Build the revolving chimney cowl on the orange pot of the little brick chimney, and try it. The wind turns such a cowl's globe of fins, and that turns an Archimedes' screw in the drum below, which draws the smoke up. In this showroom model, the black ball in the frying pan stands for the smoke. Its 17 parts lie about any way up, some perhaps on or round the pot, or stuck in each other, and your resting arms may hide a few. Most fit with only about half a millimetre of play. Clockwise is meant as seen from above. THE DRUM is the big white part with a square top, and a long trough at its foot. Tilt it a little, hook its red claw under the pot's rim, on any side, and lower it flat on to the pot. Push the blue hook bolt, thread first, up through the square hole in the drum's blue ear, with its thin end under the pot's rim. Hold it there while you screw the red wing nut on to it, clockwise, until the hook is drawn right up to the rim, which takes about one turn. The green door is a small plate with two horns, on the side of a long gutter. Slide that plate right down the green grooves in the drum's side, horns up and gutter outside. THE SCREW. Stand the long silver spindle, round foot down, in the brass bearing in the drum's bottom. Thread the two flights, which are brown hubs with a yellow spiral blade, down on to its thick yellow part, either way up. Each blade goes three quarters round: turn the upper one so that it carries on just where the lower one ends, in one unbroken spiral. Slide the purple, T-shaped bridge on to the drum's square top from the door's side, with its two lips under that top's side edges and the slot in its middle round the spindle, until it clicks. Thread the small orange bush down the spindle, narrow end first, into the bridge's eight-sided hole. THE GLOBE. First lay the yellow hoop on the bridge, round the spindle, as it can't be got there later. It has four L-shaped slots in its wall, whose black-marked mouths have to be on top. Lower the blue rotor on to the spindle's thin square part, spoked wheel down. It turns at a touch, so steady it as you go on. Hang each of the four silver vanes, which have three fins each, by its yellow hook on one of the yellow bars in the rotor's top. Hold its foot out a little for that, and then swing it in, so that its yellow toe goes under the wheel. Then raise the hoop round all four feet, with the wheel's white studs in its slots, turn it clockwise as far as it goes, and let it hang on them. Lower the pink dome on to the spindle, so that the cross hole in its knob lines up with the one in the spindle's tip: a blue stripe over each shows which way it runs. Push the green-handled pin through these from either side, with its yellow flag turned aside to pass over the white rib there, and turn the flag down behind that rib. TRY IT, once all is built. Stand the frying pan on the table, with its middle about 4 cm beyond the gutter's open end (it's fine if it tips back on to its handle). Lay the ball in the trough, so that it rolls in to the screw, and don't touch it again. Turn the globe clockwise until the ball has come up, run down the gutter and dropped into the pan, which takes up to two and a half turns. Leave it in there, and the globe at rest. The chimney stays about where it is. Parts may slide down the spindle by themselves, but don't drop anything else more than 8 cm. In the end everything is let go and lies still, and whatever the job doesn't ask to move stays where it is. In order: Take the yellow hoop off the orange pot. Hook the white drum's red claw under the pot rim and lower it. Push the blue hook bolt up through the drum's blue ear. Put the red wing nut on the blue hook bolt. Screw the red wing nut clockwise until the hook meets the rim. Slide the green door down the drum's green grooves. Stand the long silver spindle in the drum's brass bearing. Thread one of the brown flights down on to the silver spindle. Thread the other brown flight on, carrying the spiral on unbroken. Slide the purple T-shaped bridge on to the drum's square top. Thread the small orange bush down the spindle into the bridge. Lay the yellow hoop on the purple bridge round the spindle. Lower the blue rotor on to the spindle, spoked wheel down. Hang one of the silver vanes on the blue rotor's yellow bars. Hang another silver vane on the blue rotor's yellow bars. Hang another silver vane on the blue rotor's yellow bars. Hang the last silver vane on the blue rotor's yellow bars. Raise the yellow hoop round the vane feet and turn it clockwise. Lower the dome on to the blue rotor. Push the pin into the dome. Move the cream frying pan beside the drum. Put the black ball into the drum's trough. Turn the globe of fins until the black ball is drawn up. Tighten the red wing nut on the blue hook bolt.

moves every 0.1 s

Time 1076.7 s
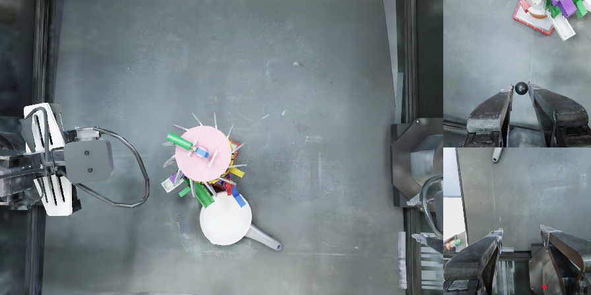C586 R575625233460590482502521598042 L452631262538590521520515403014

R499501499 L487514529497482484490
R499502499 L495518524498487485490
R499502498 L511522513499496485490
R499502498 L522524506501503485490
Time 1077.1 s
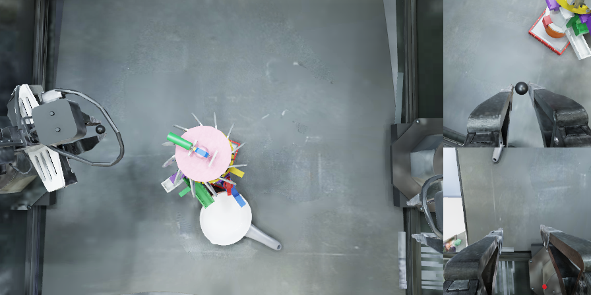C586 R575625233460590482502521598042 L452635269554581524534505406014

R498502499 L532526493503512485490
R499502498 L537528484503517486490
R499502499 L536528475503520487490
R499502499 L532527469503522488490
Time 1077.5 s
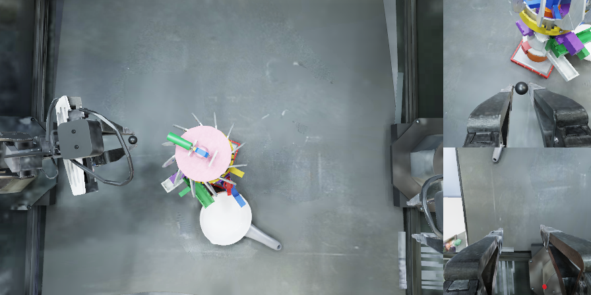C586 R575625233460590482502521598042 L465642264573567515518502402014

R499502499 L524524466501522489490
R499502499 L517523464500521490490
R499502498 L511520467499518492490
R499501498 L507518469498516494490
